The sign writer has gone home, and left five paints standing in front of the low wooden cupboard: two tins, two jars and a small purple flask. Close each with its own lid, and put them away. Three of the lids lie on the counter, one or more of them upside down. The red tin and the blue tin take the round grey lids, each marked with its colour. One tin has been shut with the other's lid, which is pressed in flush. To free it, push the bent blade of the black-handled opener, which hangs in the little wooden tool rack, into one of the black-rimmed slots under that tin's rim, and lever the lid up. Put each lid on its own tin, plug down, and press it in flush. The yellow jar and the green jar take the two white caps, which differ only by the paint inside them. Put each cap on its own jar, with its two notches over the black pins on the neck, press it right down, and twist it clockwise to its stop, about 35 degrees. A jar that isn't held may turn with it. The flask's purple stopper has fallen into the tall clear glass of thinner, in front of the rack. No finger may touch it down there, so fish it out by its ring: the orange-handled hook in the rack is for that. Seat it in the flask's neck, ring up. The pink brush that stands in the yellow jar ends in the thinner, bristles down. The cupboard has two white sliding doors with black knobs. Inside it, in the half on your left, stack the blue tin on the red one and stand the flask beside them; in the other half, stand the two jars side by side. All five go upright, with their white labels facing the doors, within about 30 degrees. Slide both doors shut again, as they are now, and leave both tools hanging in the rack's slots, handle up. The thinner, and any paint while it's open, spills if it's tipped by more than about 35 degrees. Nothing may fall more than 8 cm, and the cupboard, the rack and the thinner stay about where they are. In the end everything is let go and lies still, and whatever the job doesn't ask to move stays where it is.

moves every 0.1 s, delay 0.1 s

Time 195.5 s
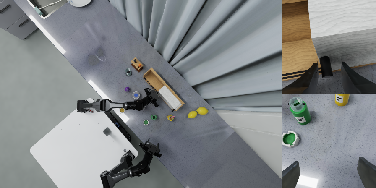C585 R523795193533574558587500451069 L534813283563565541555500416030

L498492501
L498494502
L485480505501499498500
L473464509502499496500
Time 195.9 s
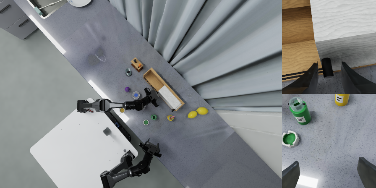C585 R523795193533574558587500451069 L533811284564565542555500416030

L470462517504502495509
L472468525504505494509
L477481528504506496500
L474496526504507498506
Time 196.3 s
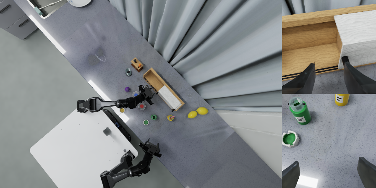C585 R523795193533574558587500451069 L522798289568560542553500415038

L471504521504508498506
L474507515503507498500
L473511510502507498506
L471515507502508498505
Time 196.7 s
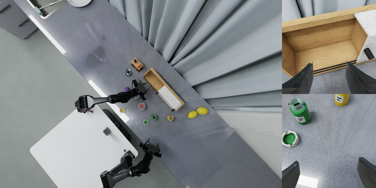C585 R523795193533574558587500451069 L511796297572557540548502412045

L471517506501508498500
L470520504501508498506
L469521501500507498506
L468524499499507497500
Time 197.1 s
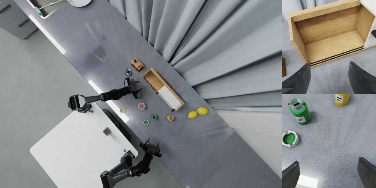C585 R523795193533574558587500451069 L498799299576554536540505409052

L468525496498506497505
L468527494497505497505
L469528493497505497500
L469529492497505496505
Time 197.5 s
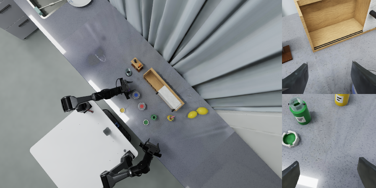C585 R523795193533574558587500451069 L484803298580551532534505406057

L470529491497504496505
L473527491496504497500
L483522494496502497500
L487521495494500498505
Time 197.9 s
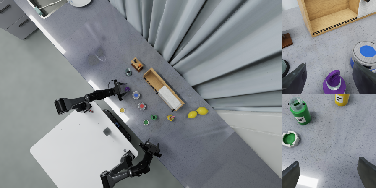C585 R523795193533574558587500451069 L472808295583548528529505404062

L489521495495500498505
L490521496494499499500
L492520498494499499500
L495518499494499499500
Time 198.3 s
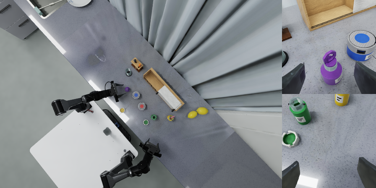C585 R523795193533574558587500451069 L466811292585546526527505404066

L497517499494499499500
L498517499494499500500
L498517500494499500500
L498518500494499500500
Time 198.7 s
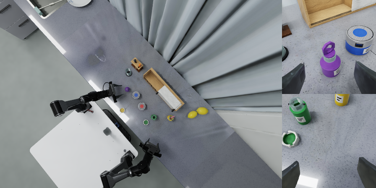C585 R523795193533574558587500451069 L463812291586545525526505404066

L499518500494498500500
L502516500493498500500
L504514502494498500500
L505513502493498500500
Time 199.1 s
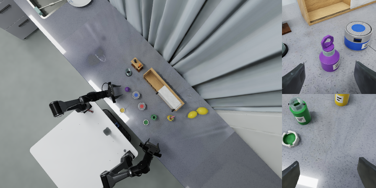C585 R523795193533574558587500451069 L461813290586544525525505403066

L505514502493498501500
L505514503493498501500
L505515503493497501500
L505514503494498501500
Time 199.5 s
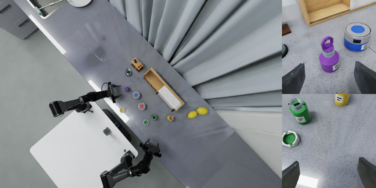C585 R523795193533574558587500451069 L461813290587544524525504403066

L504512502496498501500
L502507501
L501503500
hold
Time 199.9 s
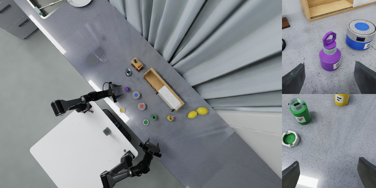C585 R523795193533574558587500451069 L462816291586545525528500404066

hold
hold
hold
hold
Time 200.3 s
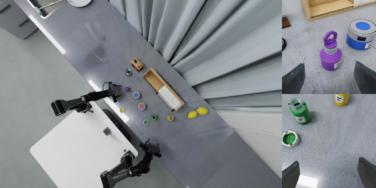C585 R523795193533574558587500451069 L462816292585546525528500404066

L513508500500502500500
L526515501
L524511502
L523503505
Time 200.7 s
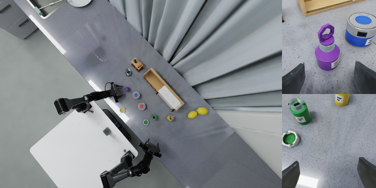C585 R523795193533574558587500451069 L465821291585548523527499404066

L522499506501500497500
L522498506502501497500
L521498505502501497500
L513494504502500497500
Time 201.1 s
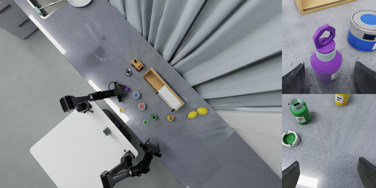C585 R523795193533574558587500451069 L471825293584549523526499404066

L506491503501500496500
L503489503501500496500
L503489502501500497500
L502490501
